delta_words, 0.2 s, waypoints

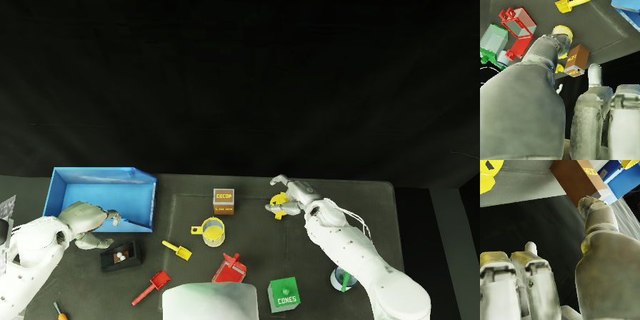R 121 1204 506, -67 73 15, -24 -2 -97, 71, tips -62 -53 199, -62 -138 198, -28 -80 96, -7 -84 89, 10 -90 78. L -339 1068 344, 28 96 2, 16 -6 98, 36, tips -46 71 196, -44 116 196, -26 77 97, -6 78 93, 13 85 83. Camera 1311, 1 88 47, 100 -1 0

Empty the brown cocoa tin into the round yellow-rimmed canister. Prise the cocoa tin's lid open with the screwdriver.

R left 56 up 5 near 2 tipaway 1 ccw 3 tipleft 15 open 3t500500500i500501500 L right 8 down 9 away 11 tipnear 12 cw 2 tipleft 9 open 2t500500500i500499500
